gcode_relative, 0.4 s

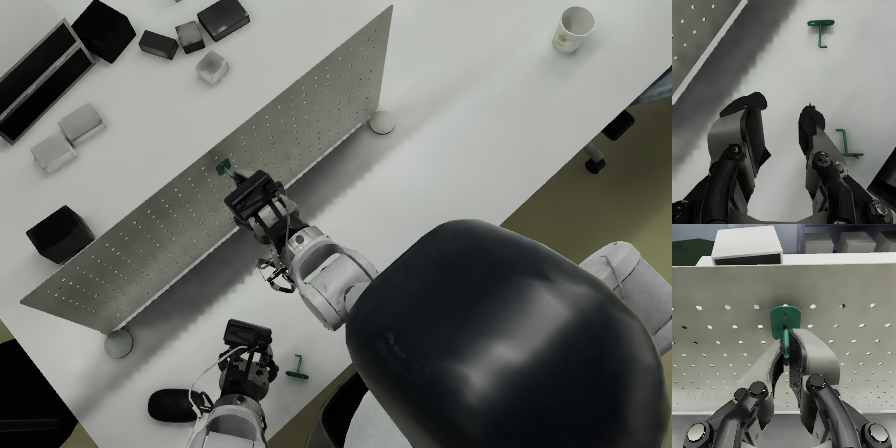R 500 -32 334, 99 -1 -13, -1 -100 0, 3. L 325 108 154, 53 -58 -62, -81 -57 -15, 24. Camera 140 91 1248, 21 -20 -96, -68 -73 0

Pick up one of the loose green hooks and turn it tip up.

T1 G91 G1 X-8.1 Y-4.9 Z-0.2 A0.0 B0.0 C0.0 S0.0
T2 G91 G1 X-9.3 Y-46.3 Z-12.1 A2.0 B-0.4 C-7.6 S24.3
